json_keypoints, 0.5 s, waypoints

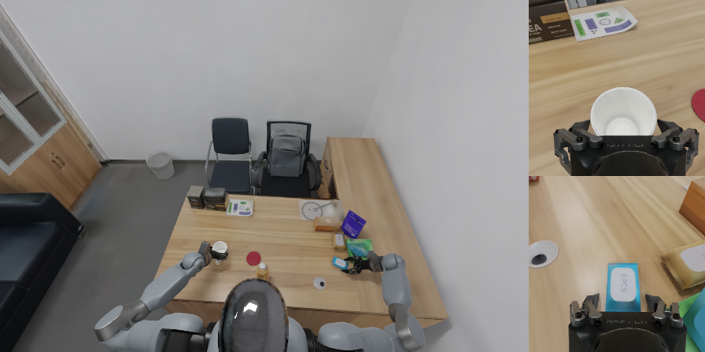R 471 -445 13, 27 59 -76, 91 -42 0, 71. L 502 275 60, 60 -22 -77, -34 -94 1, 102. Camera -94 -28 1346, 68 5 -73, 6 -100 -1
{"right": {"points": [439.5, -515.6, 104.3, 430.1, -426.0, 12.9, 512.8, -463.7, 12.6]}, "left": {"points": [430.3, 301.7, 151.6, 481.6, 217.7, 59.9, 523.3, 332.2, 59.2]}}

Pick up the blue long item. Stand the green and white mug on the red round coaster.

{"right": {"points": [440.0, -514.6, 102.7, 460.3, -438.7, 11.0, 484.7, -450.0, 11.0]}, "left": {"points": [432.1, 301.9, 149.8, 493.4, 245.4, 57.8, 515.0, 304.9, 57.5]}}
